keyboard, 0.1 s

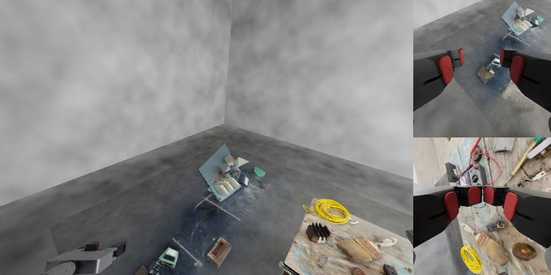R 891 716 345, 60 79 12, -68 58 -44, 2. L -439 832 579, -4 67 74, 100 3 3, 106. Base. Camera 824, 1 40 92, 100 -3 0

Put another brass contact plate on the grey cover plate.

R> d19 f5 s20 e1 j2 x1
